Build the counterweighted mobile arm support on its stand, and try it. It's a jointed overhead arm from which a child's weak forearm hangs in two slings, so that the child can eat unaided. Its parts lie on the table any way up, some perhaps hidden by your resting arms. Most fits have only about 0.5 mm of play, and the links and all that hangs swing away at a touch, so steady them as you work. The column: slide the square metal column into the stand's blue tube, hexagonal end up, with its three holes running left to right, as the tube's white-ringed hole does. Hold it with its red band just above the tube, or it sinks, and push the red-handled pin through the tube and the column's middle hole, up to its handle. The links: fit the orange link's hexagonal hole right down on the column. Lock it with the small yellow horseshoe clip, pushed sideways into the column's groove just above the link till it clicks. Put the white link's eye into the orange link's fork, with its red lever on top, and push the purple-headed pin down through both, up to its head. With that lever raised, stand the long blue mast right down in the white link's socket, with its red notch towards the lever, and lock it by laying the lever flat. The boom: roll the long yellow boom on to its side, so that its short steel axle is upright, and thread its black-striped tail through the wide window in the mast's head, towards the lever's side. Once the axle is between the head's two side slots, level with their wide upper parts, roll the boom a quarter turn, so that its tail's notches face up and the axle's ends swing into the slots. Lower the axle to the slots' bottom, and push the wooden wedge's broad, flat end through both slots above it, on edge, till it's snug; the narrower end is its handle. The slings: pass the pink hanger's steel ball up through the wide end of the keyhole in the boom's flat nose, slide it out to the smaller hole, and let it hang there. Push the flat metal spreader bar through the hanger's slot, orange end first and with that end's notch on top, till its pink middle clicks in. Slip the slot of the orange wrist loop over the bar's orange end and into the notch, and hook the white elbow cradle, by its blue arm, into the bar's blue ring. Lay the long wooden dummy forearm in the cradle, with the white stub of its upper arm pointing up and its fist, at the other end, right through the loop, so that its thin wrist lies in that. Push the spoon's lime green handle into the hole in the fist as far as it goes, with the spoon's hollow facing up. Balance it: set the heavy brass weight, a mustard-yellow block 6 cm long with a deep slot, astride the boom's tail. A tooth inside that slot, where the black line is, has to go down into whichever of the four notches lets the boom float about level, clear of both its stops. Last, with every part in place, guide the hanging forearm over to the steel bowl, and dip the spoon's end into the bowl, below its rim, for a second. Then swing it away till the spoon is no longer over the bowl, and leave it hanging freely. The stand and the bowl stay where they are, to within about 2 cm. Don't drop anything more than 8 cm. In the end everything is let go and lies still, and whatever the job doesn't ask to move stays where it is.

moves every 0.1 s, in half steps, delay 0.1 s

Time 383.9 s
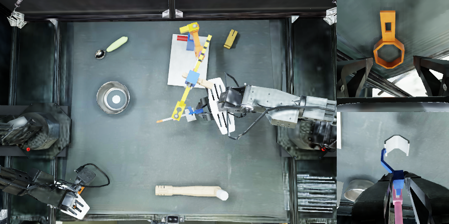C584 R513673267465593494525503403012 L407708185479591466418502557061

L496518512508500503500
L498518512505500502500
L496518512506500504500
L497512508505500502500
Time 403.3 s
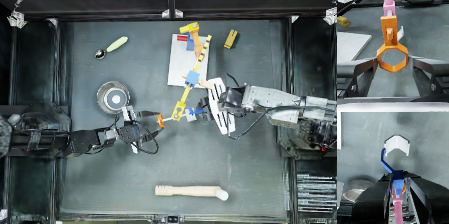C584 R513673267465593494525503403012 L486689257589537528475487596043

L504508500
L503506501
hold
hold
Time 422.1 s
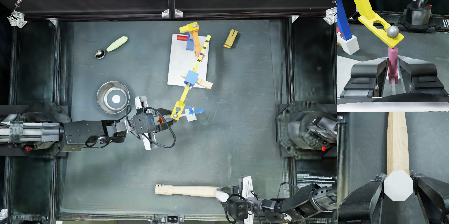C584 R535699195428569501501500600028 L500667260591535523477498597009

R500502506
R500502506
R502500506
R502502506
R502502506
R502502506
R502500506
R502502506
R501500504
R500482504
R500466506
R500448506
R499438509
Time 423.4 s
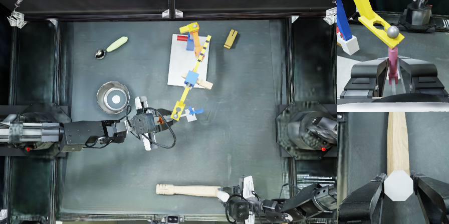C584 R536697196429570501500498600028 L500667260591535523477498597009

R500430526496500501490
R501426540494496502490
R506432558494496502490
R513448570496494500490
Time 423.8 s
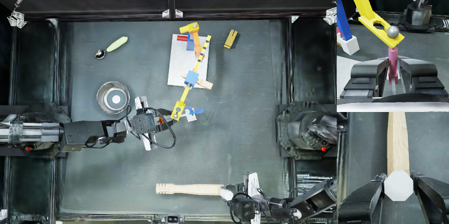C584 R536687202429570500498498600028 L500667260591535523477498597009

R514458563496494500490
R514464563496494500490
R516468569496492501490
R513476555496494501490
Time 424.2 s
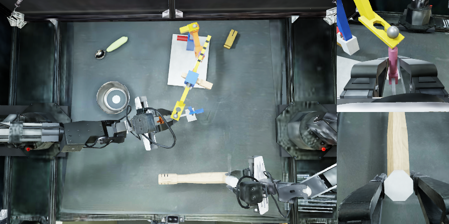C584 R539679214429571496493499600028 L500667260591535523477498597009

R512480553496496500490
R514484552496492500490
R513486555494494500490
R509490550494498500490
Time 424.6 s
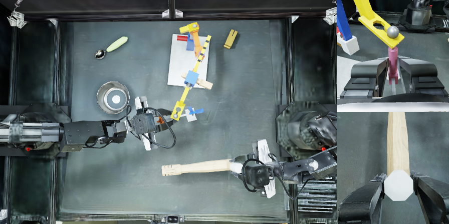C584 R542676224430571492487499599028 L500667260591535523477498597009

R508494542494498500490
R508496536494496500490
R504498533494498500490
R504498531492500501490
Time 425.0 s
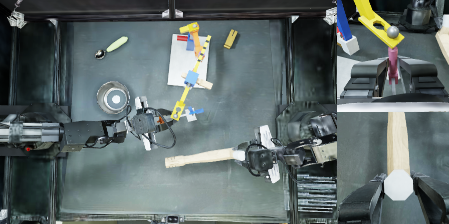C584 R544676233431572489483499598028 L500667260591535523477498597009

R504498531494500500490
R504500531494500500490
R504504533494500500490
R503506535494500500490
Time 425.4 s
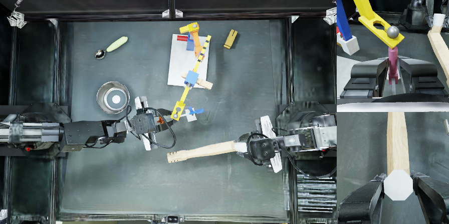C584 R546676239432572486479499598028 L500667260591535523477498597009

R505508539493500498490
R505510541491500499490
R505514545491500499490
R505516545491500499490
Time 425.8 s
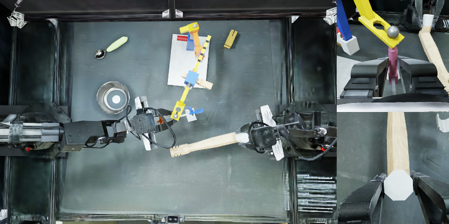C584 R547678246432572483475500597028 L500667260591535523477498597009

R502514533493502498490
R500510526493502498490
R498508522
R497506525
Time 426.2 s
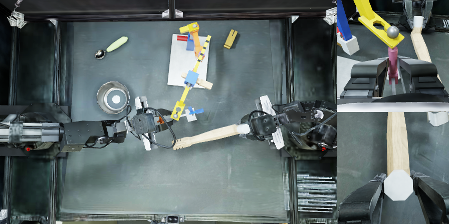C584 R548680252433572481474501596028 L500667260591535523477498597009

R494504522494502502490
R492502518
R491498516
R492498518
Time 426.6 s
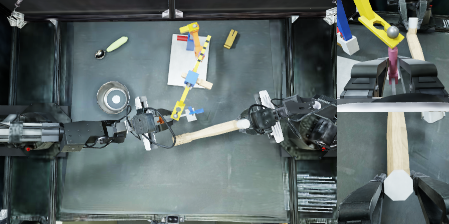C584 R549681255433571480473502596028 L500667260591535523477498597009

R490496519
R489492515
R487490510
R487490505
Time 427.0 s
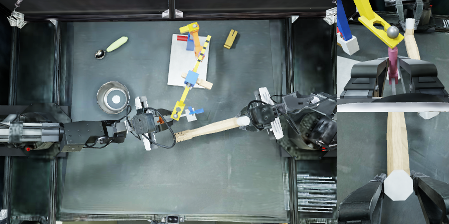C584 R549682257433572479474503596028 L500667260591535523477498597009

R487490505
R489490504
R487490505
R491492506
R493494503
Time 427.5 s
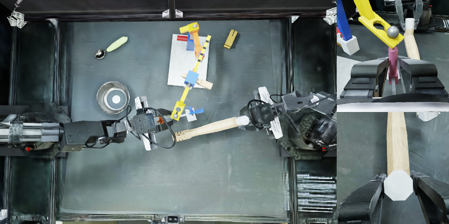C584 R548682258433571479474503596028 L500667260591535523477498597009

R493492505
R493494503
R493494503
R493494503
R493494503
R493494503
R494494502
R496496501
hold
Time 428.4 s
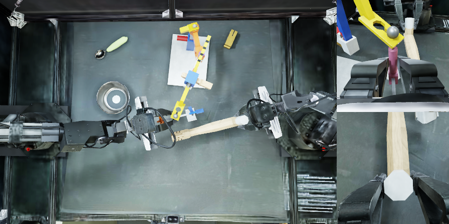C584 R548681258432571479474504597028 L500667260591535523477498597009

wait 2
R497500514497500503490
R497502529495502504490
R496502538495504504490
R494500539496504501490
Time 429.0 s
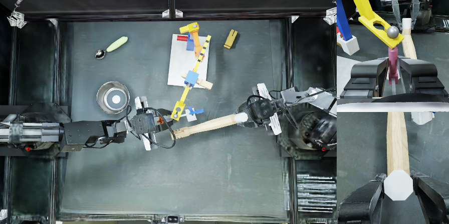C584 R547681261431569478474504596028 L500667260591535523477498597009

R491498538
R492500533
R492500524
R494502517
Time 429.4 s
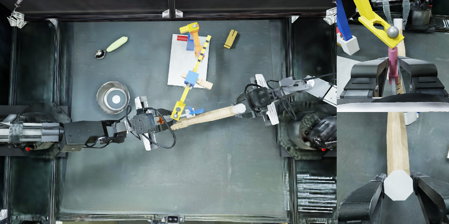C584 R545682267431569478475505597028 L500667260591535523477498597009

R495502515
R496502517
R497504514
R496506510
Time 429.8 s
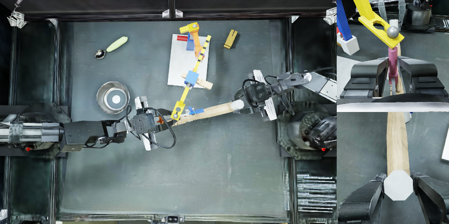C584 R544682270431569478475505597028 L500667260591535523477498597009

R495510509
R496508506
R499504503
R498502501
